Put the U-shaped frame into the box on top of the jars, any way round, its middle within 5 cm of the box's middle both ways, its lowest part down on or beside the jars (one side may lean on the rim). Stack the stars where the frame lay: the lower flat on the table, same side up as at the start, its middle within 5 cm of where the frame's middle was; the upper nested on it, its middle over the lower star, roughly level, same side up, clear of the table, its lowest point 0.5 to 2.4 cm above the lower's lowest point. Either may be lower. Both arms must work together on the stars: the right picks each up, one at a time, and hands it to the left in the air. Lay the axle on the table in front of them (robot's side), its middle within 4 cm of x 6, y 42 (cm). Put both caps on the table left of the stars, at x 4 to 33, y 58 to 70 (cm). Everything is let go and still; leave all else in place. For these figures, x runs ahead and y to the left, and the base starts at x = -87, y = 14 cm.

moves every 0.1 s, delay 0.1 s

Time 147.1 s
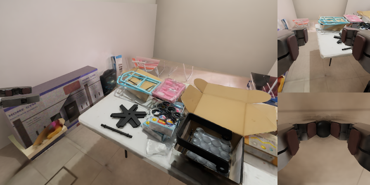C534 R625840260500600499582499442029e623652233 L371596385562529573576500436101e309562223 E500534

hold
R500500500500500500505 B500500500
R500500500500500500507
R499500497
R500500498
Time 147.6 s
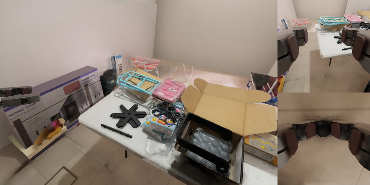C534 R624840260500600499582500443029e623652233 L371596385562529573576500436101e309562223 E500534

R501500500500500500506
hold
R500500500500500500505
hold
R501500500500500500506
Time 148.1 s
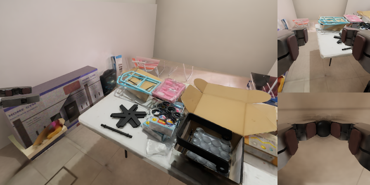C534 R624840260500600499582500443029e623652232 L371596385562529573576500436101e309562223 E500534

R500500500
R500500500500500500505
hold
hold
R500500500500500500532
R500500499500500500532
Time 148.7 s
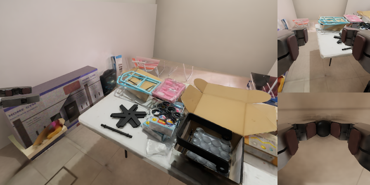C534 R624840260500600499582500443040e623652232 L371596385562529573576500436101e309562223 E500534

R500500500500500500507
hold
hold
hold
hold
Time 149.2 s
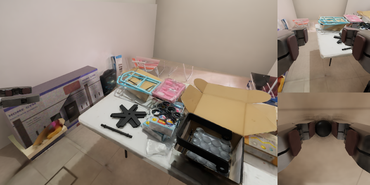C534 R624840260500600499582500443055e623652232 L371596385562529573576500436101e309562223 E500534

hold
hold
hold
hold
hold
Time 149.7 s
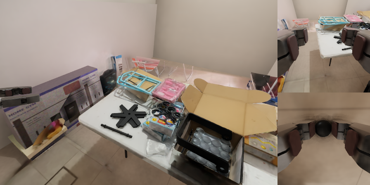C534 R624840260500600499582500443054e623652232 L371596385562529573576500436101e309562223 E500534

hold
hold
hold
hold
R500501499
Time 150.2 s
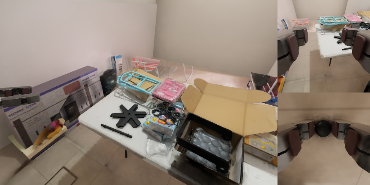C534 R624840260500600499582500443056e623652232 L371596385562529573576500436101e309562223 E500534

R499502498
R499502499
R499502499
R499502497
R500500500
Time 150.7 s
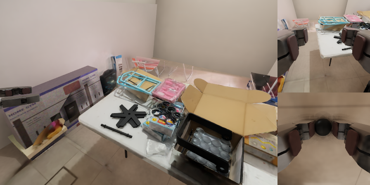C534 R624840258500600498582499443056e622652233 L371596385562529573576500436101e309562223 E500534

R500500500500500500500
R499500496
R500500498
hold
hold
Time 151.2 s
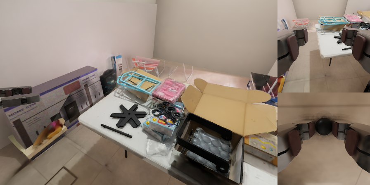C534 R624840258500600498582499443055e622652233 L371596385562529573576500436101e309562223 E500534

hold
hold
hold
hold
hold
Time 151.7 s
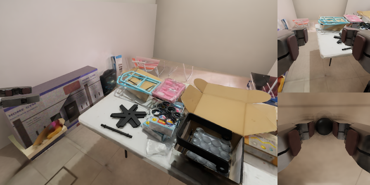C534 R624840258500600498582499443058e622652232 L371596385562529573576500436101e309562223 E500534

hold
hold
hold
hold
hold
